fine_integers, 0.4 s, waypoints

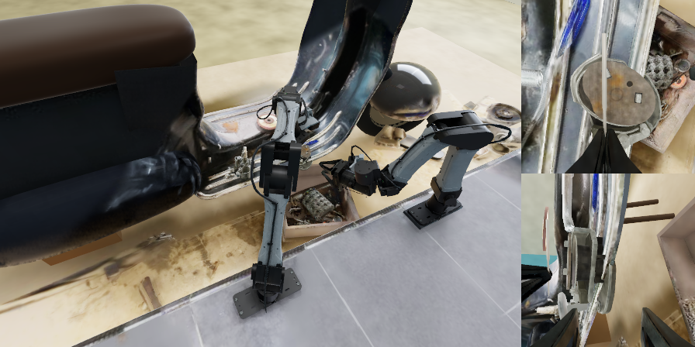R 282 -34 30, 92 31 -26, -18 -25 -95, 45. L 381 31 87, 7 -37 -93, -99 -17 -1, 3. Camera -217 462 769, 59 -28 -76, -43 -90 0
28211,-3366,3019,-16776,9924,-9816,4532,38060,3109,8726,21887,-18523,4294,285

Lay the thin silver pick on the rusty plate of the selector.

28131,-3308,2994,-16856,9804,-9843,4598,37256,1726,8595,21896,-18357,4239,0
